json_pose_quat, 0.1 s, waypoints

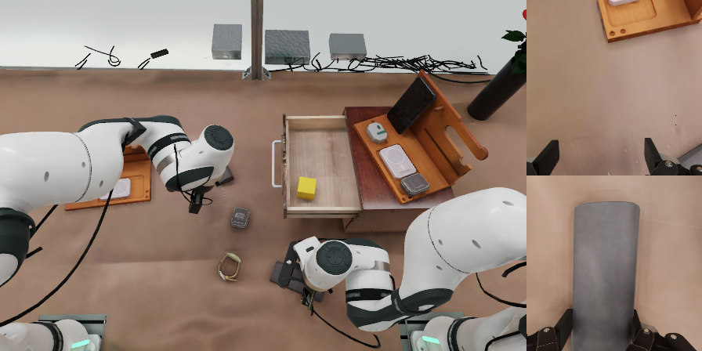R 158 -154 11, 0 1 -100, 94 -35 0, 63. L 418 194 81, 2 34 -94, 100 -9 -1, 88. Camera 14 7 1021, 45 -3 -89, -1 -100 2
{"right": {"position": [0.158, -0.154, 0.011], "rotation": [0.002, -0.821, -0.571, -0.003], "gripper": 0.063}, "left": {"position": [0.418, 0.194, 0.081], "rotation": [0.120, -0.727, -0.665, -0.121], "gripper": 0.088}}

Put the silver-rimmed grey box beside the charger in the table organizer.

{"right": {"position": [0.157, -0.155, 0.009], "rotation": [0.002, -0.821, -0.571, 0.001], "gripper": 0.024}, "left": {"position": [0.409, 0.166, 0.083], "rotation": [0.132, -0.722, -0.667, -0.128]}}
